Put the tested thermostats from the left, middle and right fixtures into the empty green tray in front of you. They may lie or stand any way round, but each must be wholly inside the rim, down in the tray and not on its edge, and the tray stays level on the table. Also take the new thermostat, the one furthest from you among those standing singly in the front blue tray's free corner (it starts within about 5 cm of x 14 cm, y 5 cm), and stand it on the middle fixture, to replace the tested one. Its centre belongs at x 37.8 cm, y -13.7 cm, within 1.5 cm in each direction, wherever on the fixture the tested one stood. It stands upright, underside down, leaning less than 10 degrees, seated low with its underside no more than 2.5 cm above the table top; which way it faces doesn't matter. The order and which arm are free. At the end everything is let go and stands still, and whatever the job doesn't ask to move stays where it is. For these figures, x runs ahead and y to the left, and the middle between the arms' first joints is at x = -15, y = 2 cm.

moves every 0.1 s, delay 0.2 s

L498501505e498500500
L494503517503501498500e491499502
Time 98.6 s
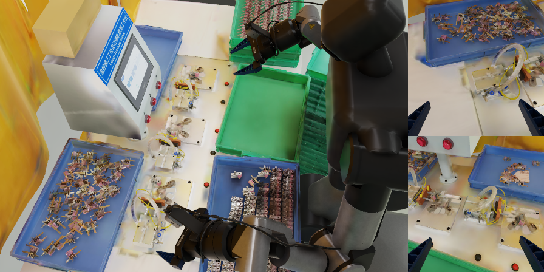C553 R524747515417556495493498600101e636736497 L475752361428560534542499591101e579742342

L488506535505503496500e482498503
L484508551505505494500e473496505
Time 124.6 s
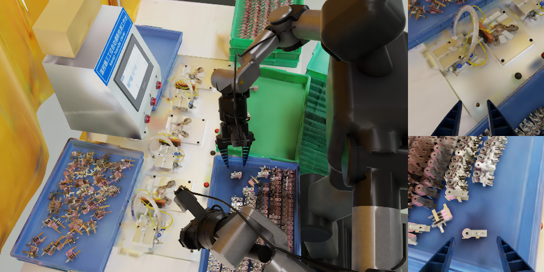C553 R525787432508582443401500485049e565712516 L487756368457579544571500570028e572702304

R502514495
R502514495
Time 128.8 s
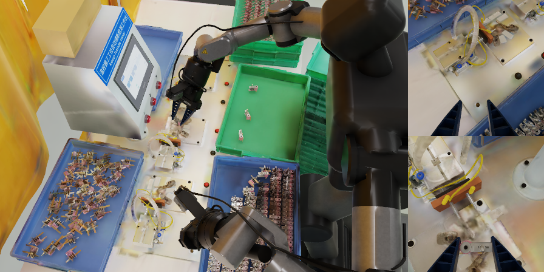C553 R474787482463582457424500565035e562707517 L487756368457579544571500570028e572702304

R496510497
R497509499
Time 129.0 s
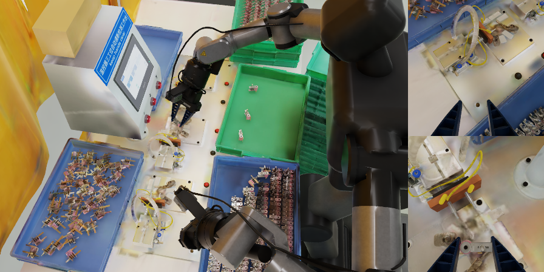C553 R474789481463582457424500565035e561708515 L487756368457579544571500570028e572702304

R498507499
R499504499499500500514
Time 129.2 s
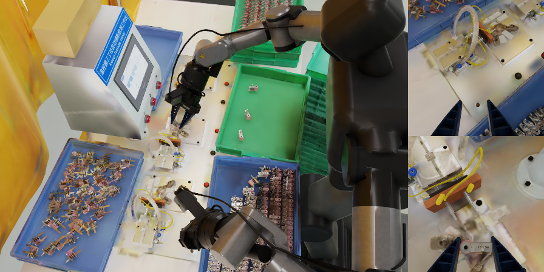C553 R473792481463582457424500565035e560709514 L487756368457579544571500570028e572702304

R500501499499500500511
R500500500500500500509
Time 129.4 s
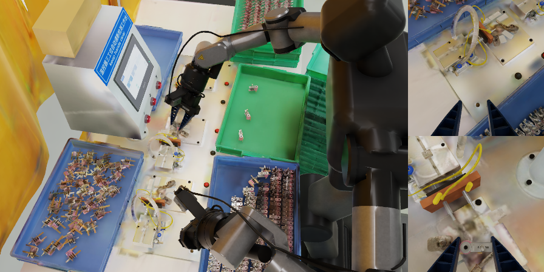C553 R473792481463582456424500565040e560710513 L487756368457579544571500570028e572702304

hold
hold
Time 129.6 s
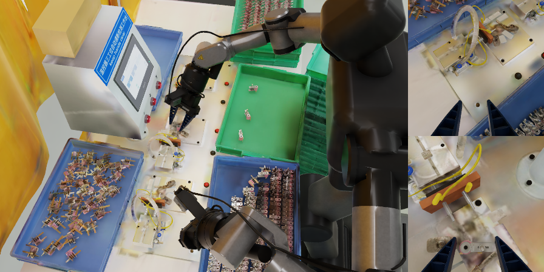C553 R473793481463582456424500565045e560710513 L487756368457579544571500570028e572702304

hold
R504482504
R507466508
R517466512
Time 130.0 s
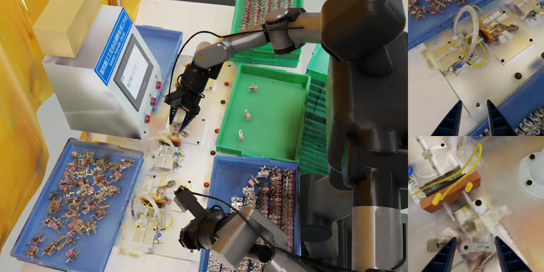C553 R473790480463582456424501565045e561708515 L487756368457579544571500570028e572702304

R526473510
R533479511
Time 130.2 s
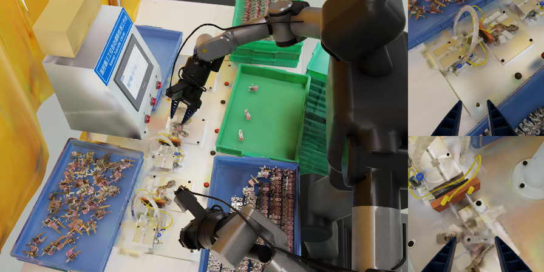C553 R476782483462582456424500565045e565705521 L487756368457579544571500570028e572702304

R534480511
R533481510
